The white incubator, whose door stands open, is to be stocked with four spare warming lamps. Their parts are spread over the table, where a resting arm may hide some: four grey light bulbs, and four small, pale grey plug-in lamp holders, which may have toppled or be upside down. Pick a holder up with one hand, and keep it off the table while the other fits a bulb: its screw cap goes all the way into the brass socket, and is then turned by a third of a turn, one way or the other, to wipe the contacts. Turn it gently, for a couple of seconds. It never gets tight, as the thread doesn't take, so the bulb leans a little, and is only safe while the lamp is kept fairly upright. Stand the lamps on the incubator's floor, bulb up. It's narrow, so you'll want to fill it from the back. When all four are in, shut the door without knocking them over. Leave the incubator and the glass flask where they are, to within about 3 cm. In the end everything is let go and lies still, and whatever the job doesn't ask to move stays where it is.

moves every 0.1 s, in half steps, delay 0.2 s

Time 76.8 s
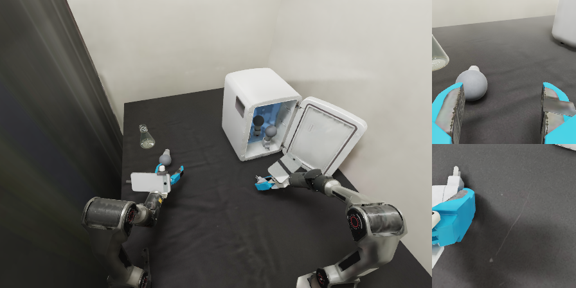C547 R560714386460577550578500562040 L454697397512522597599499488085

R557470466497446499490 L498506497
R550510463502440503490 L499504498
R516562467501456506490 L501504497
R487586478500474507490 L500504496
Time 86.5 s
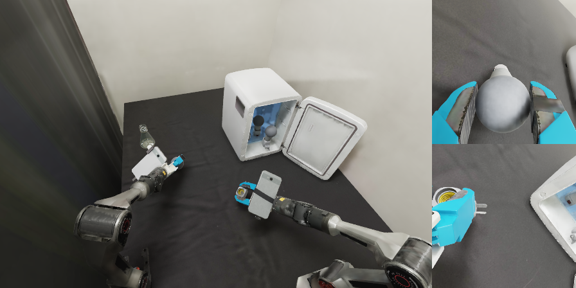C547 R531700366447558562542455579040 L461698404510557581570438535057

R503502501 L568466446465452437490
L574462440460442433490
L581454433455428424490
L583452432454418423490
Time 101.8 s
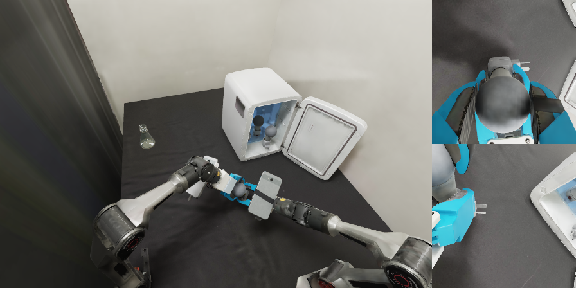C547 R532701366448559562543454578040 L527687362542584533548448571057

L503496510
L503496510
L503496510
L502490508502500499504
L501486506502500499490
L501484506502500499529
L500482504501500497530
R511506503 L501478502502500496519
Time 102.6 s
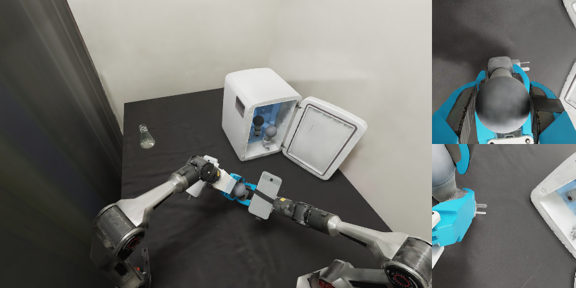C547 R532701366447558562542454578040 L527687362542585533548449571062

R533528504493506492490 L504466495
R534532503492508491490 L495440484
R532530502493508492490 L481412476504502495500
R525524503494506494490 L453412479502496499500
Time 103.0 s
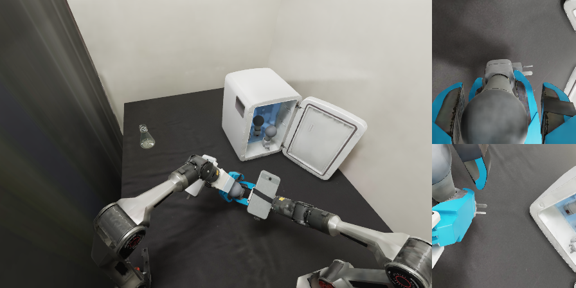C547 R528697365443555562541454579040 L525688364541585533548449572085

R519520500497504495490 L432426487498492504500
R511516498 L451458488495494503500
R505512497 L479480485
R520498530493520509490 L501484483
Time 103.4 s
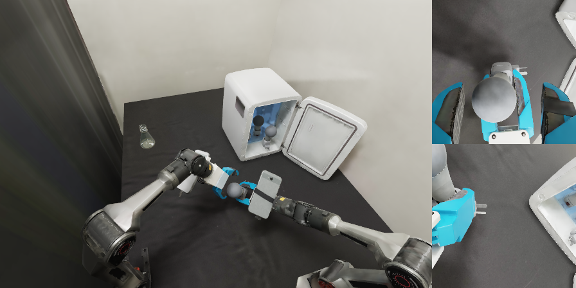C547 R531699366446557562542454578040 L517679363538586534546451574085

R537486562488538519490 L509480483
R557474587487554524490 L509478483
R566464598489558528490 L510478485
R571462595490556527490 L510478485
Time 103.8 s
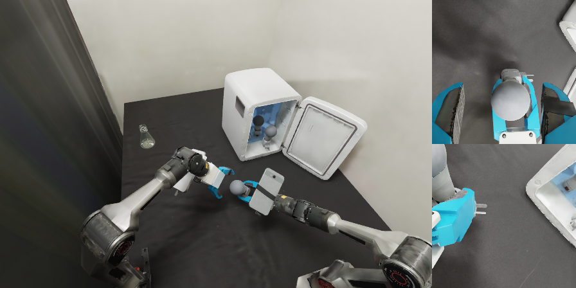C547 R536700371452558566554460574040 L515680363536587533546452575085

R575466590489552525490 L510478485
R576470585489544521490 L508480486
R574472581487538517490 L506488487
R562478572488530512490 L505492492
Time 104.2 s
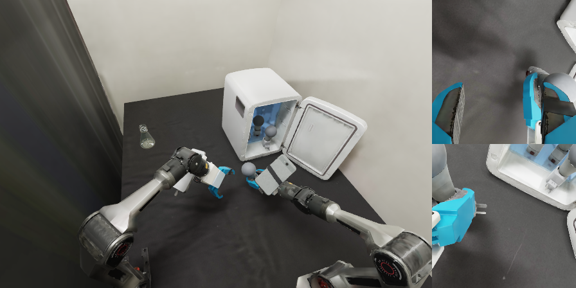C547 R548696385467558574579475556040 L515678362537586534546451574085

R541482553491512512490 L504494495
R533490543493506511490 L503496498
R521488539496498512490 L503496501
R523488554499494517490 L503496501
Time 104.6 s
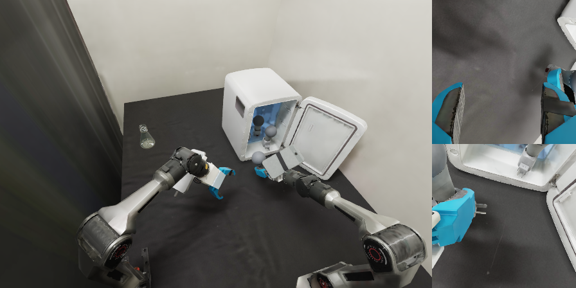C547 R559694395476562575589482543040 L515678361538587533546452574085

R526488571500490519490
R530496582507488524490
R534504584512488528490
R519500559511490519490
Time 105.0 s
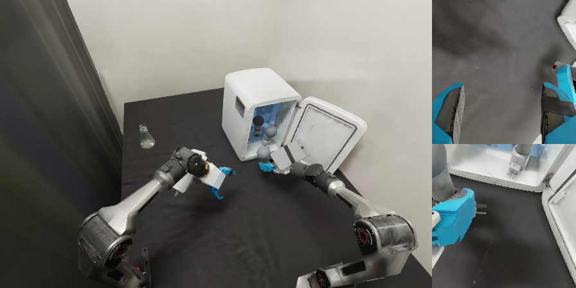C547 R564695403469562572589492545040 L516677361538586533546451574085

R500488535510492513490
R486478515507494508490
R479476508506494506490
R484478508505496504490
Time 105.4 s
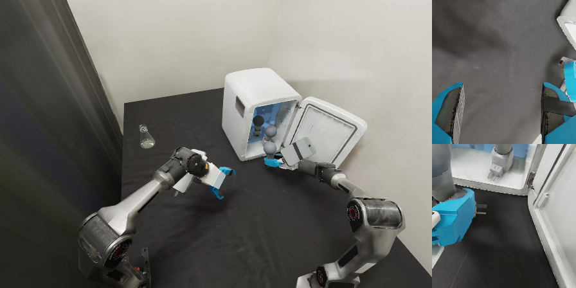C547 R571699412463558573588497547040 L516677361538586533546451574085

R486480508505498504490
R488484507
R490490503
R493494500
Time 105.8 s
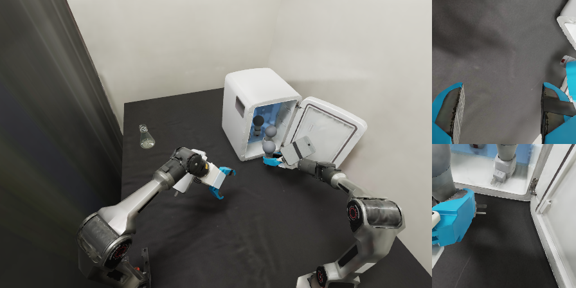C547 R569697412461556573588498548040 L516677361538586533546451574085

R495498499
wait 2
R481498535501500502490
R461498572504500502490
R453504593
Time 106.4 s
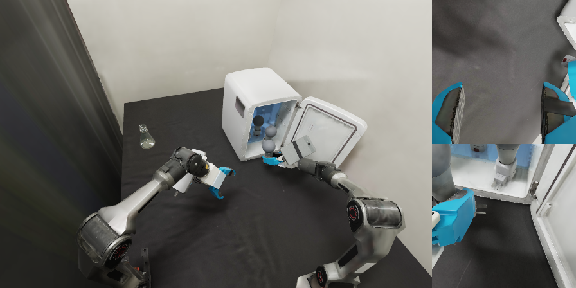C547 R568696413461555574588498548040 L516677361538586533546451574085

R457512596503502501490
R461514595
R461514595
R471518585498506497490
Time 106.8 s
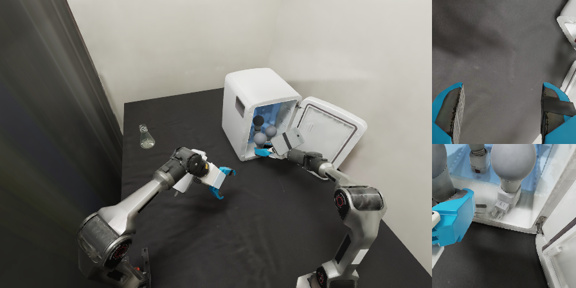C547 R559696428458552574586498551040 L516677361538586533546451574085

R478524572499506498490
R495542538496506498490
R510558513495506496490
R516534504498504497490
